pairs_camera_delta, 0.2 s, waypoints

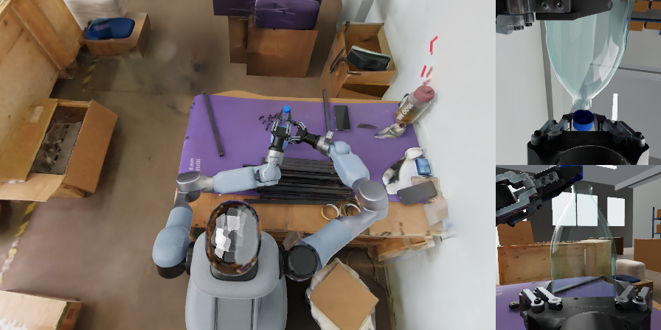R 169 -188 1292, -89 -42 20, 46 -79 41, 88. L 170 -243 1154, 25 -97 2, -96 -24 12, 30. Camera 1234, 2 -45 -89

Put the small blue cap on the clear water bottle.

R: position x=+0 y=+0 z=+0 grip=-41 | L: position x=+4 y=-6 z=+8 rotation rx=-0.1 ry=-0.1 rz=-0.1 grip=-30
